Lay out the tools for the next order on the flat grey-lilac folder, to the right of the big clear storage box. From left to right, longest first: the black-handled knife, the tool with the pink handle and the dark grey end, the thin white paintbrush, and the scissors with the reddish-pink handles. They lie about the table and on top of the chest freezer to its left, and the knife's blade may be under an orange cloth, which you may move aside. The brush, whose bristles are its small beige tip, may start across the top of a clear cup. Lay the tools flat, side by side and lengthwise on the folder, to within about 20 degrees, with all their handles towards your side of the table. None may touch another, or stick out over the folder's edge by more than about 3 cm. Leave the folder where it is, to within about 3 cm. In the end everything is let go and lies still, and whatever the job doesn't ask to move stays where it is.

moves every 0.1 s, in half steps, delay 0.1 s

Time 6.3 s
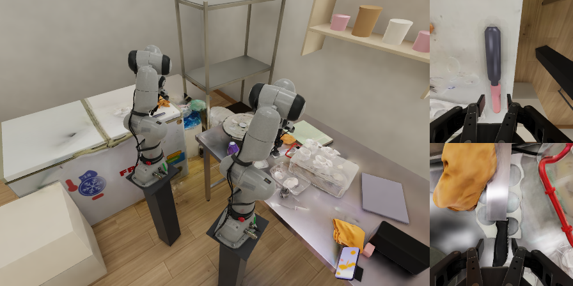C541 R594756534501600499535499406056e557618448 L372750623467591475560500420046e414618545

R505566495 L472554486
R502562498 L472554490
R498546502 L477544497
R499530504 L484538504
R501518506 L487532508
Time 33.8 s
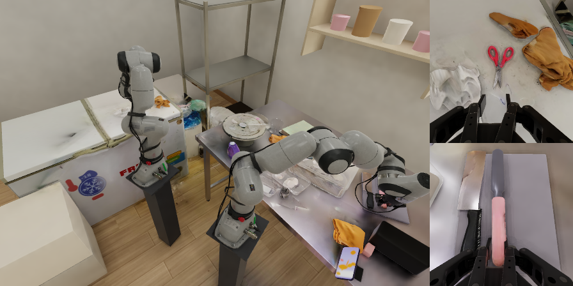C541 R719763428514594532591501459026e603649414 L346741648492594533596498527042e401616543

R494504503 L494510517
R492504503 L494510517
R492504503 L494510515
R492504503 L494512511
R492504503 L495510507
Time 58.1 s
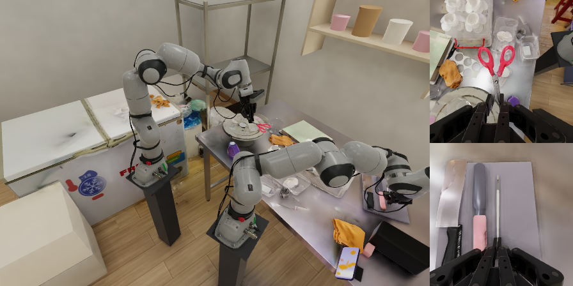C541 R731763431514595528590500456009e608663411 L552699526526594477435500424020e424605504

R500506498500500500509
R496506501
R494488501
R494470499
R491430497
R491390493
R477340495
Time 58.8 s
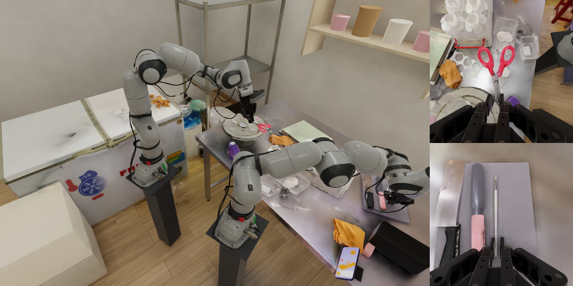C541 R732760430515595528590499455013e607660411 L552699526526594477435500424020e424605504

R463306495501496506500
R434296506501490508540
R411302513500486510540
R377328529500478510540
R352354540498472510535
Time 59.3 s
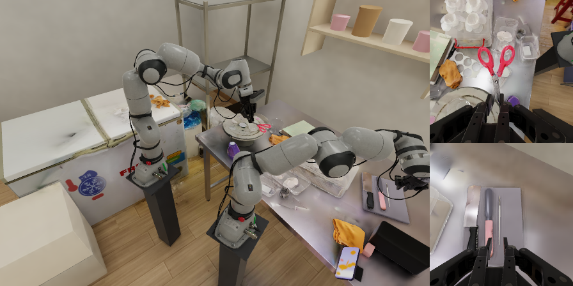C541 R728726432513595530591500459038e600645411 L552699526526594477435500424020e424605504

R327388558498464510523
R308410571498460510510
R296434579500456510500
R290448580500454510500
R287456579501452510500
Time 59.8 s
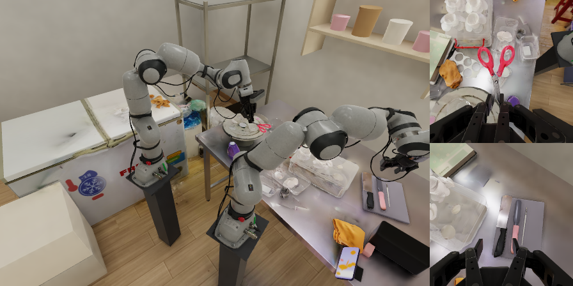C541 R700709447500595532598506481060e582623413 L552699526526594477435500424020e424605504

R287458579503452510500
R287458579505454507500
R290456580507454507500
R290454582511456506500
R290454584513456506500
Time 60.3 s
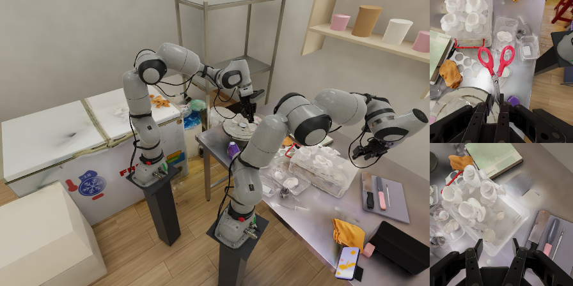C541 R672704461488594533599511506060e566612415 L552699526526594477435500424020e424605504

R294454582515456506500
R294456580515456506500
R296456579515458504500
R297458579517458504500
R297458577517458504500
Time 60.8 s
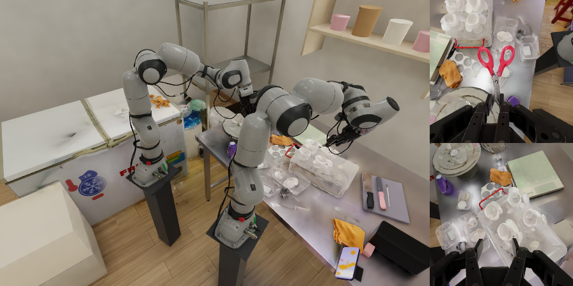C541 R641697477475590536594514531060e548606416 L552699526526594477435500424020e424605504

R299460575519458503500
R301462572519460503500
R303462572521460503500
R302464570521462503500
R304464568520462501500
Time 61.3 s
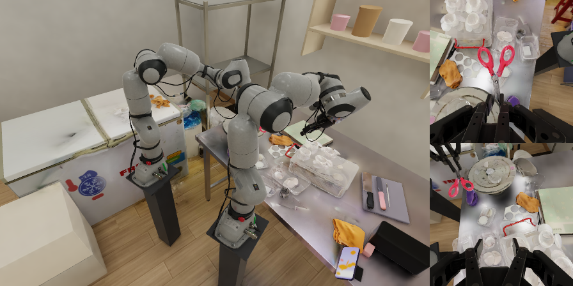C541 R610690494463585538583512554060e532603415 L552699526526594477435500424020e424605504

R304466568522462501500
R306468566522462501500
R308486565522466501500
R312504567522468501500
R331536560518474499500
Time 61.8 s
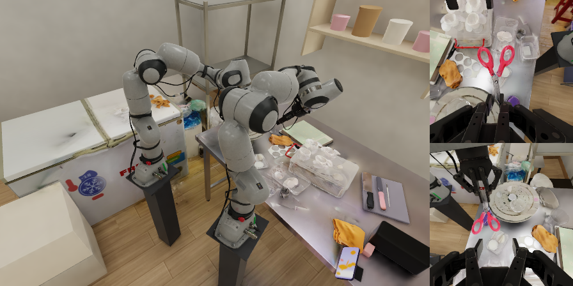C541 R579684511452578539569507572060e521603412 L552699526526594477435500424019e424605504

R353564557514482498500
R389576539510490497500
R417576525506494497500
R443562511506496497500
R458548506
